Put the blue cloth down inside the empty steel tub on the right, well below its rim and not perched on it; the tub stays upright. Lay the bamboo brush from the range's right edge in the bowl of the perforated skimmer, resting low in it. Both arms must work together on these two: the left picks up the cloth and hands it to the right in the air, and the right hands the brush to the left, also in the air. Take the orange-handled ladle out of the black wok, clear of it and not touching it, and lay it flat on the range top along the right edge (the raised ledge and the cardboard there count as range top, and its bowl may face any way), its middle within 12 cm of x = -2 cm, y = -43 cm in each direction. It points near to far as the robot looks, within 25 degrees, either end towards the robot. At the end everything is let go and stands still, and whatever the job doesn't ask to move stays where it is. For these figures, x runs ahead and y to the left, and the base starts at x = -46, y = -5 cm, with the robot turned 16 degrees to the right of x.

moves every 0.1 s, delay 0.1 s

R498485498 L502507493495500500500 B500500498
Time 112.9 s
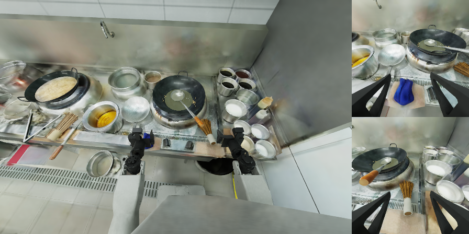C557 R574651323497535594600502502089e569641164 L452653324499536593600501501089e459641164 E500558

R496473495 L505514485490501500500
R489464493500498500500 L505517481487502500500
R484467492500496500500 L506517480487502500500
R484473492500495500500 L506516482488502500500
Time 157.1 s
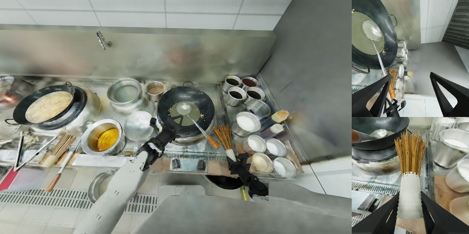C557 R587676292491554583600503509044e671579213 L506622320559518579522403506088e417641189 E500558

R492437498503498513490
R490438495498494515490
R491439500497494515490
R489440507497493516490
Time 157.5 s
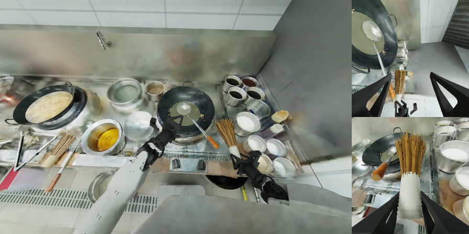C557 R582656290476554581596524513044e675563210 L506622320559518579522403506088e417641189 E500558

R486443509497493516490
R483453511497493516490
R480460512497493516490
R474468515496492516490
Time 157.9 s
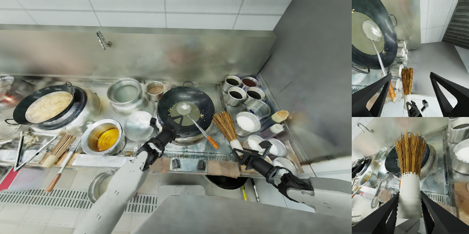C557 R575639293456552573586548518044e677549210 L506622320559518579522403506088e417641189 E500558

R471472518496492516490
R468479521497493516490
R465484522497494517490
R476490515499496512490
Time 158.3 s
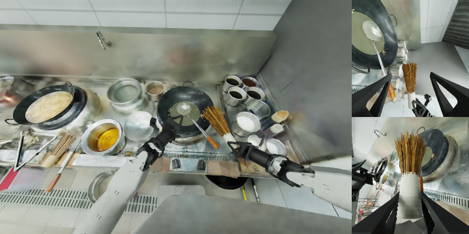C557 R564632298439546564572567521044e676552212 L506622320559518579522403506088e417641189 E500558

R475491516499495512490
R471491518497494514490
R476491518499496511490
R473490517499495512490
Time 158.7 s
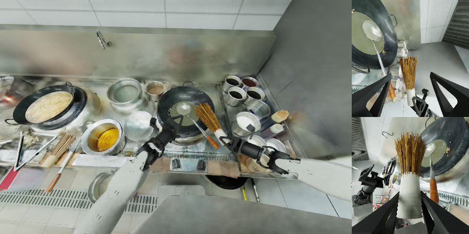C557 R555632304429538559559578521044e675564216 L506622320559518579522403506088e417641189 E500558

R468490517497493515490
R476491518498496512490
R473490518499496512490
R469489516497494515490e485542512
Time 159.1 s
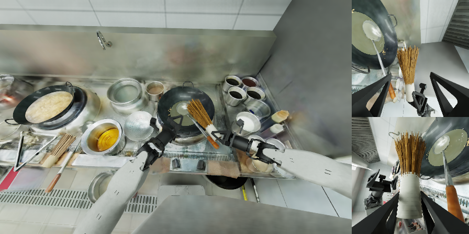C557 R545631308420530551545587520044e671577221 L506622320559518579522403506088e417641189 E500558

R476489517498496512490e486536509
R472492515497496513490
R468497510495494515490
R475494513497496512490
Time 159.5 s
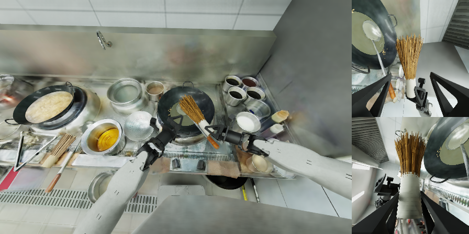C557 R536630314412519544529594517044e666590225 L506622320559518579522403506088e417641189 E500558

R477489515499496511490
R479487512499496510490
R482490514499497510490e482527508
R483490511499498508490e483526505
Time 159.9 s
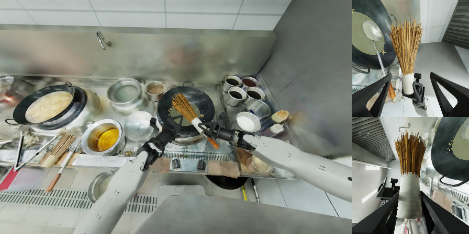C557 R528629319409511540518597515044e660600229 L506622320559518579522403506088e417641189 E500558

R487491506500498507490
R490495503499498505490
R492495504499499505490
R493493506500499505490
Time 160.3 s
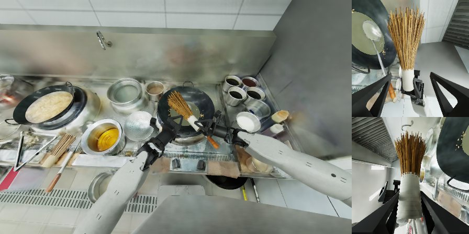C557 R524629321408506538511599513044e656607231 L506622320559518579522403506088e417641189 E500558

R492491505500498505490
R492491506500498505490e488515500
R492491506500499505490e487516498
R494493503500500504490
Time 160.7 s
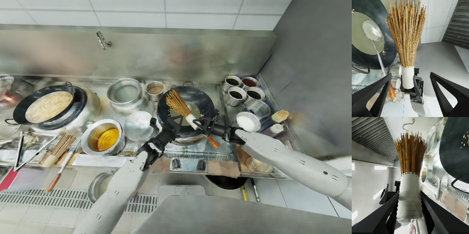C557 R522626324407501536506599513044e653610231 L506622320559518579522403506088e417641189 E500558

R496498498
R499497499
R500494502
R500494502
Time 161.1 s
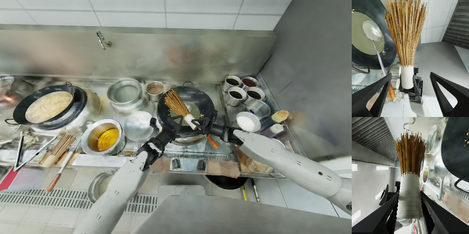C557 R521628322406501535505599511044e652612231 L506622320559518579522403506088e417641189 E500558

R501494502
R500494502
R500495501
R500497500
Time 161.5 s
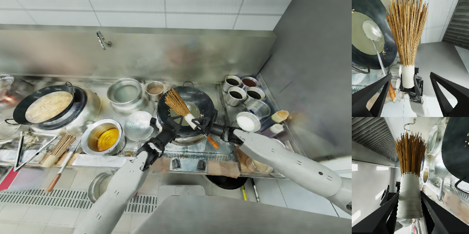C557 R521627323406500535505599512044e652612231 L506622320559518579522403506088e417641189 E500558

R500497500
R500497500
R500498500
hold
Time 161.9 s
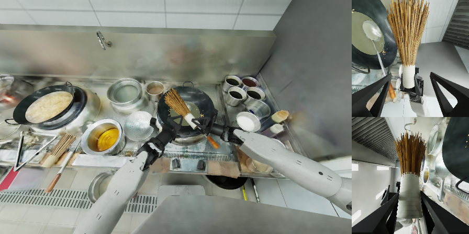C557 R521627323406500535504599512044e652612231 L506622320559518579522403506088e418642189 E500558

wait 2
L507503508500497501496
L514506517501494501500
L520507522501493500493
L518505523500494500500
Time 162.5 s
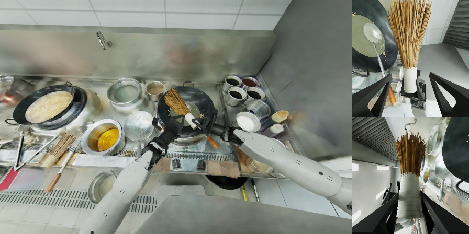C557 R521627323406500535504599512044e652612231 L510624324554517583523403506083e423644192 E500558

L511503517500496500500
L509501514
L508502513500498500500
L508503512e515505509
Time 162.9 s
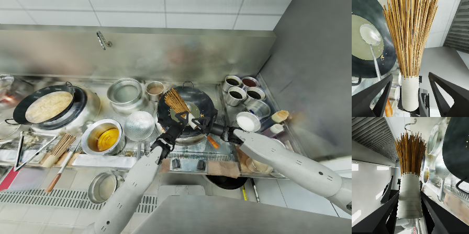C557 R521627323406500535504599512044e652612231 L514626330550518585523403507081e430648196 E500558

L507499509
L505499507
L504501506
L504502507
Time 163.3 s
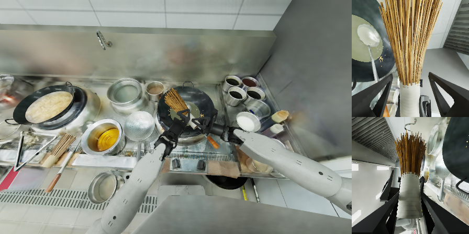C557 R521627323406500535504599512044e652612231 L515626333549517585522403507081e434649199 E500558

L505501507
L506500507
L504500505
L503500502500500501460
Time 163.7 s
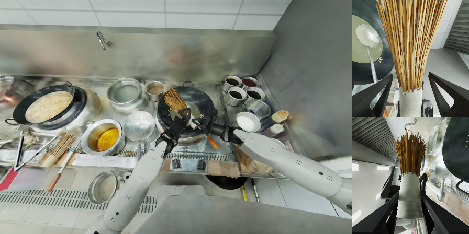C557 R521627323406500535504599512044e652612231 L517626336549517585522403507081e435649201 E500558

L502500500500500501460
L502500500500501500460
L501499500500501500460
L501500500500500500460
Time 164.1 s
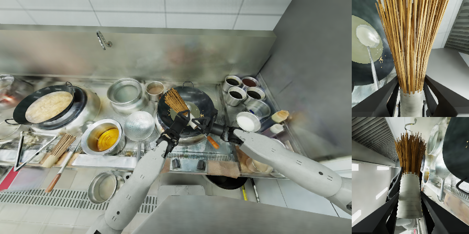C557 R521627323406500535504599512044e652612231 L517627336549518585523403507048e435650201 E500558

L501500500500500500460
hold
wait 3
R500499500500500500515
R499499500500500500515
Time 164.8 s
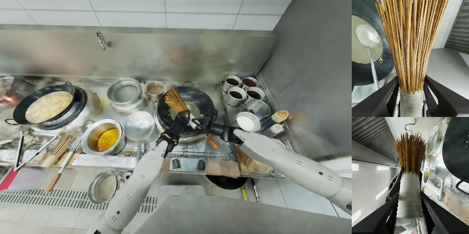C557 R521627323406500535504599512044e652612231 L517627336549517585523403507048e435650201 E500558

R500499500500500500514
L500497500
L500496500
L500496500
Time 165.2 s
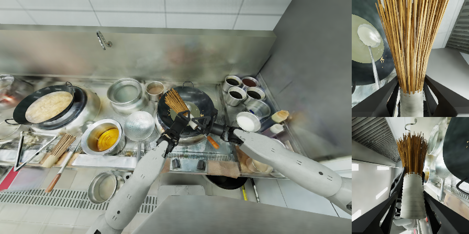C557 R521626323406499535504599512057e653611230 L517628336549518585523403508048e435650201 E500558

L500497500
R510500496 L500497500
R521500492 L500498500
R532500488
R538504485e522474475 L498501501
R525506488e513485480
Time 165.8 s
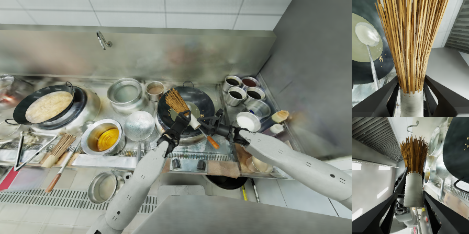C557 R531624321407498536503599514057e657606227 L518628335550519585523403508048e434649201 E500558

R518509489 L486503501497502504490
R515508487 L474507500494504508490
R511505491 L464508501493505511490
R507505496 L462508502493506512490
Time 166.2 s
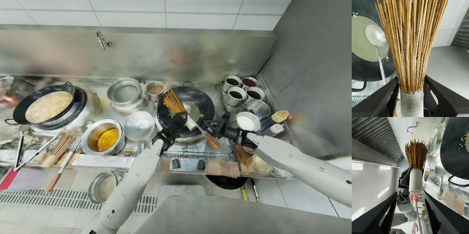C557 R537625317407499536503599513057e660602222 L509632336550530581532406514047e428647203 E500558

R502503499e498504494 L472505500494506509490
R500503498e496507493 L472505500494505510490e475489508
R499504497 L469508500493505511490e473487509
R499505497 L474505500494505509490
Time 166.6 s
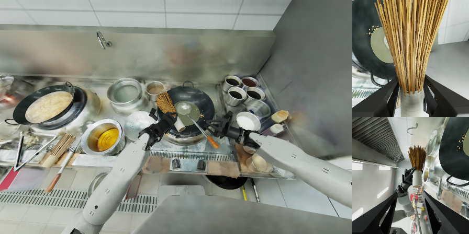C557 R537626317407498536503599512057e661601221 L498636335551545573546414521047e416643206 E500558

L471506501494505510490
R501497502 L467508502493505511490
R500498501 L471507502494504509490
R499504504501499495500 L468507503494504510490e462473516
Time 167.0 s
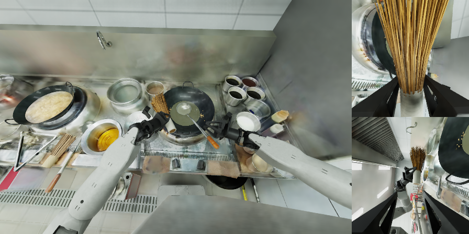C557 R537626317407499536503599512057e660602221 L486639336548558565559423525047e405637211 E500558

R498508508501499491500e494508502 L467509501492506511490e457468519
R498504510502499492500e494509503 L469508501493506510490e459467518
R497503512503499491500 L463509503493505512490
R496511512502497487500 L463512503492505512490
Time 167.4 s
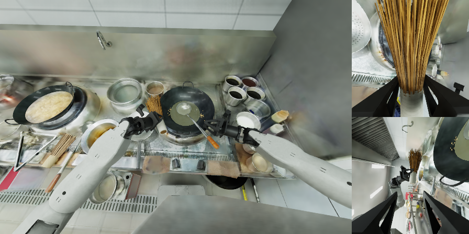C557 R536629319407510534516598514057e659604222 L474643336544570556570434528047e393628216 E500558

R497508514502498488500 L472510501493505509490
R498501518503498489500 L472512502494504509490e470467515
R497504516503498487500 L470516500493505511490e468462517
R497504514503498489500e491508512 L468515500492505511490e470462517
